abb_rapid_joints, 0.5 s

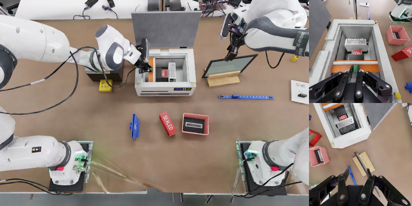R joints 52 -8 -28 -129 -5 125 -42, 468 -320 265, 2 2 -100, 93 -36 1, 61. L joints 7 29 -46 -124 -21 162 76, 469 82 132, 0 -53 -85, -100 1 0, 14. Camera -14 35 938, 32 2 -95, 0 -100 -2
T_ROB_R: MoveAbsJ [52.1,-8.0,-27.5,-129.3,-4.6,125.0,-41.9], vmax, fine, tool0;
T_ROB_R: g_MoveTo 61.4;
T_ROB_L: MoveAbsJ [7.2,29.0,-46.4,-123.5,-20.5,162.3,75.9], vmax, fine, tool0;
T_ROB_L: g_MoveTo 14.4;

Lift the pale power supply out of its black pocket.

T_ROB_R: MoveAbsJ [54.6,0.9,-23.0,-121.4,-0.7,123.5,-16.8], vmax, fine, tool0;
T_ROB_R: g_MoveTo 61.9;
T_ROB_L: MoveAbsJ [9.7,28.4,-47.7,-124.8,-21.8,161.8,78.6], vmax, fine, tool0;
T_ROB_L: g_MoveTo 0.0;
